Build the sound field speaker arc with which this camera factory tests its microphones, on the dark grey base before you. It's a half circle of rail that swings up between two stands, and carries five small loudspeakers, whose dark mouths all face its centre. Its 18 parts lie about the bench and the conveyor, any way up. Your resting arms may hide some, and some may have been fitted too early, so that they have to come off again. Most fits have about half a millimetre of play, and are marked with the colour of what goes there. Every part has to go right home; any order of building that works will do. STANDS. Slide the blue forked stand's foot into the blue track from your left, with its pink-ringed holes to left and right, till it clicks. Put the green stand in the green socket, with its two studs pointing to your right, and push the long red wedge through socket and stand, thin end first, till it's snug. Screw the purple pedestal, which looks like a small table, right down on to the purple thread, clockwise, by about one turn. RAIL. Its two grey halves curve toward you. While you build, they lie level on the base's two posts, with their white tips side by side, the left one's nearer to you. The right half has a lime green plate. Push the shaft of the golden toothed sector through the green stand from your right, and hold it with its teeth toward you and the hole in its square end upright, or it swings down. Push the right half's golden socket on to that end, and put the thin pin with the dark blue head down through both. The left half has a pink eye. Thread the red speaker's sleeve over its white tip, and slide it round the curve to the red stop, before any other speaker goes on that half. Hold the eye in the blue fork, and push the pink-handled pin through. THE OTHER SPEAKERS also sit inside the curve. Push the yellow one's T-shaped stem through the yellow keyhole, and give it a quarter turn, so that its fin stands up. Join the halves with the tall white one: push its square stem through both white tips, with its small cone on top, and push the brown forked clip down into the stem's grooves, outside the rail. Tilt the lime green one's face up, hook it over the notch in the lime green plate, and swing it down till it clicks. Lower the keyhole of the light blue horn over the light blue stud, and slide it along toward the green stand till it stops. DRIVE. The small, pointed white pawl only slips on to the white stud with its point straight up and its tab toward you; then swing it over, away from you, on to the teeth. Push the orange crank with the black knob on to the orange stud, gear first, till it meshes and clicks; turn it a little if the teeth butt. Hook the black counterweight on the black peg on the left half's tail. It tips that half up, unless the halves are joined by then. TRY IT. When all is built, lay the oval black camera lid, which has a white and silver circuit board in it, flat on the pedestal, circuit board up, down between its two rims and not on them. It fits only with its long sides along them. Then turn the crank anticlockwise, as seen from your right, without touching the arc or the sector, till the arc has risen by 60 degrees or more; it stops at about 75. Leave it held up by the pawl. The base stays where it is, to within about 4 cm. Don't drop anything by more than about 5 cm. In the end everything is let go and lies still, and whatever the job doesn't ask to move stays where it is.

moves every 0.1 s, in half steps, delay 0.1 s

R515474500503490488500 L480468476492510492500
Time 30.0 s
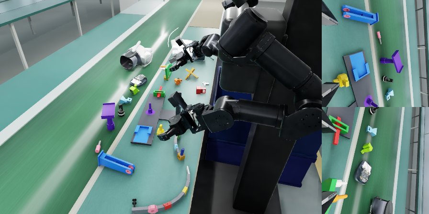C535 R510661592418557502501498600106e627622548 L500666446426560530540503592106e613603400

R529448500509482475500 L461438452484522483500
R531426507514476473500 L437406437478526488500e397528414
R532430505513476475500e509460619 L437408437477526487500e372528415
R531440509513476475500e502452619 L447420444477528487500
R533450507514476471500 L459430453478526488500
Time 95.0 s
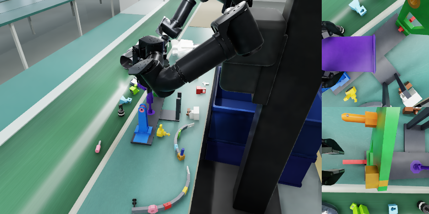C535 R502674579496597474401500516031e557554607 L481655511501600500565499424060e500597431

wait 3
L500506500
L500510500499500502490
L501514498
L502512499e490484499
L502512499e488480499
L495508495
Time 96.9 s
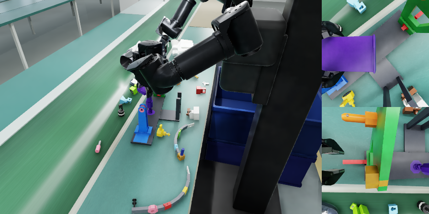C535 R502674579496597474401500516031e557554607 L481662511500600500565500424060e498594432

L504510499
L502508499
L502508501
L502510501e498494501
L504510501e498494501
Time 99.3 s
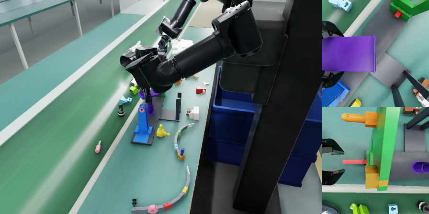C535 R502674579496597474401500516031e557554607 L480670513500600500540500408060e498592433

L495502517500576500490
L497502518500574500490
L502500517499574502490
L503500518499576502490
L505502518498576501490e503480565
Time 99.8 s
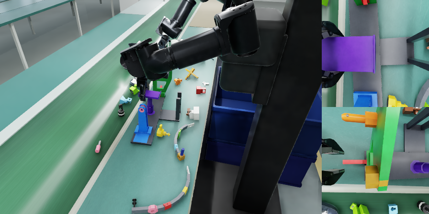C535 R502674579496597474401500516031e557554607 L480670518500600501472501404060e494584442

L508502517498576501490e509482571
L510502515498574499490
L513502514498574499490
L509500507498542499490
L502500501498512499490
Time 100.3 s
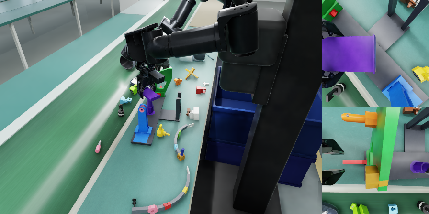C535 R502674579496597474401500516031e557554607 L483671522500600500419500441060e496578457

L500500500
hold
hold
hold
hold
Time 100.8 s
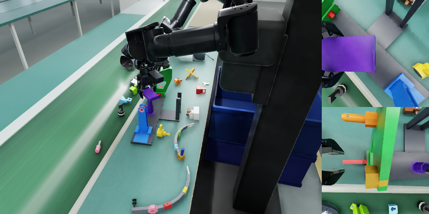C535 R502674579496597474401500516031e557554607 L483670522500600500417500444060e497577459

L501500498500500500526
L501500498500500500526
L500500500500500500521
L500500500500498500506
hold
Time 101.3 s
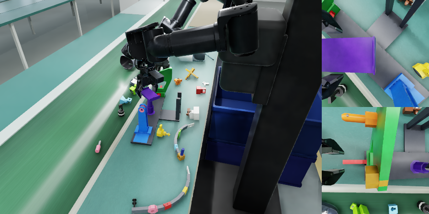C535 R502674579496597474401500516031e557554607 L483670522500600500417500443084e497577459

hold
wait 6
L500470500
L501440498
L503444490
L508468477
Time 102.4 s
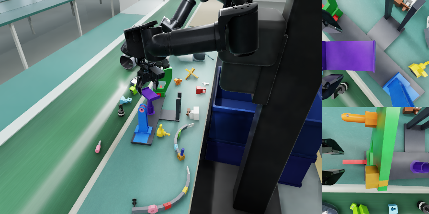C535 R502674579496597474401500516031e557554607 L484664521500600500418500443085e495575456

L517482469
L517480469500502500500
L511486484
L501494496e499508489
Le501510496
